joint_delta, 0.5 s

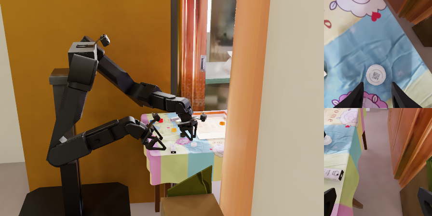R joints 18 11 -8 -128 -14 0 55, 332 -265 102, 83 1 -56, 1 -100 0, 99. L joints 48 4 -63 66 38 22 -74, 505 -103 46, 28 -20 -94, -57 -82 0, 34. Camera 150 -1693 791, 12 93 -34, 99 -13 0

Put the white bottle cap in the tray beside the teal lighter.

L497504501481504490517515
